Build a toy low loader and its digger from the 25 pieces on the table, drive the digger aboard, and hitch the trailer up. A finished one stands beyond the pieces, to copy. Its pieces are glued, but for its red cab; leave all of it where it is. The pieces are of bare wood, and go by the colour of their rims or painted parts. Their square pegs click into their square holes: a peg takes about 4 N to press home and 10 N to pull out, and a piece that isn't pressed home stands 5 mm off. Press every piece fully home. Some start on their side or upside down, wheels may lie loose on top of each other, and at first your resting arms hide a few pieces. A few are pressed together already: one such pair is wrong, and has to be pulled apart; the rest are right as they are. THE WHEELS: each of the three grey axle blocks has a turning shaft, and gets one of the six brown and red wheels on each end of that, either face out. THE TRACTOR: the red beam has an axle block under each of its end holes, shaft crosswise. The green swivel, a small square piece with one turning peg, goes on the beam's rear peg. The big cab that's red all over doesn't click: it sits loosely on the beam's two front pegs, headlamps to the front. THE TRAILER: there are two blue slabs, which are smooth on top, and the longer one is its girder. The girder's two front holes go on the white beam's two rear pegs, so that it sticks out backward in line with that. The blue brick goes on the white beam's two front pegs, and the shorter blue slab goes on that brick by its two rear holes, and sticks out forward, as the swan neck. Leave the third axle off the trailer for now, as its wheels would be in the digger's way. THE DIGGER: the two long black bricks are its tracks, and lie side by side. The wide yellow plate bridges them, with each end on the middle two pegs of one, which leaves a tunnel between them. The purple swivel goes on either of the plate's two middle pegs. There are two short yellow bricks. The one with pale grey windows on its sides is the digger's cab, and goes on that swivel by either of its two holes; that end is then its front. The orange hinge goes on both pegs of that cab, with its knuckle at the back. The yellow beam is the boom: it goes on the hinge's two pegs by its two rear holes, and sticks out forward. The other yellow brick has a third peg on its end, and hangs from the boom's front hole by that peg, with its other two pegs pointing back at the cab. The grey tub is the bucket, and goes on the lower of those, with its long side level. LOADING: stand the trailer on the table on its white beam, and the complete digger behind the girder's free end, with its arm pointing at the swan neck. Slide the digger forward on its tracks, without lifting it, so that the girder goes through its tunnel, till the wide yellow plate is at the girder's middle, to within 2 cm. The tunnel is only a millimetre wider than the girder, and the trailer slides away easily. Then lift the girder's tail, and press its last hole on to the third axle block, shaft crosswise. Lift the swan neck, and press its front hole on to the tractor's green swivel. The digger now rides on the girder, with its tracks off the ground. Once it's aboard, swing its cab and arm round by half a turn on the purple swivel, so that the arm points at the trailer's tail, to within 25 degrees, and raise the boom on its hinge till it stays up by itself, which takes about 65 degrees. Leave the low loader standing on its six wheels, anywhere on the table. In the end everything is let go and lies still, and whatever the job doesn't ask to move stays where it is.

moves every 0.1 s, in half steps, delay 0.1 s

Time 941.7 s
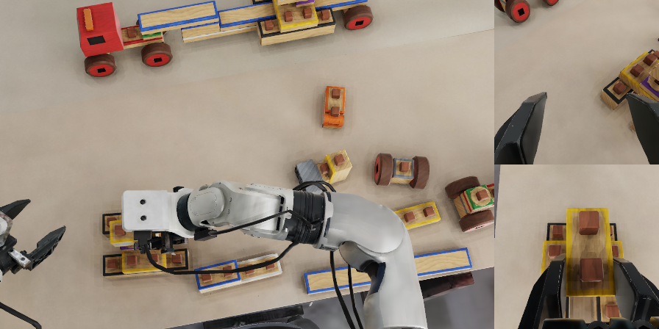C572 R463708297431572495491498600031e538674287 L432705302551551570581499442061e427658233

R504506500
R504504500
R504504500
R502504500
R502504500
R502504500
R502504500
R502504500
R502504500
R502504498
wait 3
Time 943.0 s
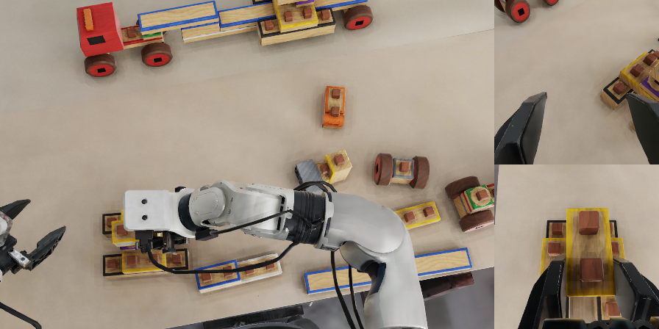C572 R463709296431572495491499600031e538674287 L432705302550551570581499442061e427658233

hold
R502502498
R502504498
hold
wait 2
